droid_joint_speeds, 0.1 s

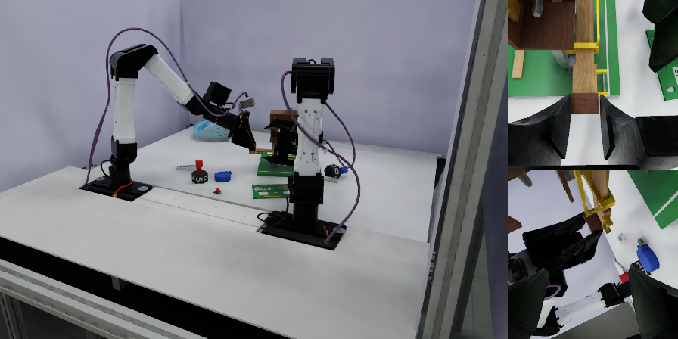R joints 19 81 21 36 -34 92, 276 -78 123, 54 77 -34, -41 -11 -91, 90. L joints -33 96 48 19 33 16, 321 -2 98, 32 -85 -41, -93 -36 1, 30. Camera -878 -591 513, 84 41 -36, 44 -90 0

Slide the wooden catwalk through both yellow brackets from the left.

[0.00, 0.00, 0.00, 0.00, 0.00, 0.00, 0.06, -0.05, 0.07, 0.09, -0.01, -0.04, -0.03, 0.80]
